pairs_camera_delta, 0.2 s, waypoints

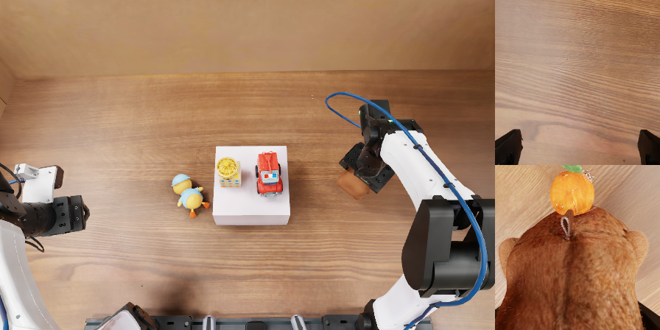R 287 27 826, 11 35 93, 70 64 -32, 66. L -376 106 678, -3 11 99, 99 -16 5, 77. Camera 850, -2 -42 -91

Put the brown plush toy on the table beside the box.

R: position x=-36 y=+8 z=-4 rotation rx=+1.5 ry=+1.6 rz=-0.2 grip=-40 | L: rotation rx=+0.0 ry=+0.1 rz=+0.0 grip=+1
